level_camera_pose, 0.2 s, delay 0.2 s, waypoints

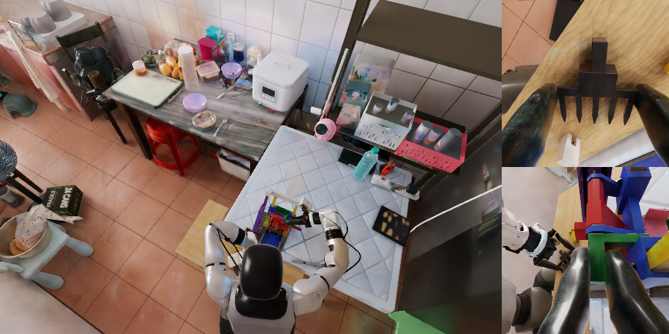R 179 1028 439, -88 46 7, 36 57 74, 12. L 11 1178 307, -1 100 -2, -24 2 97, 61. Camera 1199, 1 82 57, 100 -2 0
R545757360412546507536557574012 L503795327499600498476502597061

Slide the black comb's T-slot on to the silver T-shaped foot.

R545757360412546507536556574000 L503788327499600499475500597021
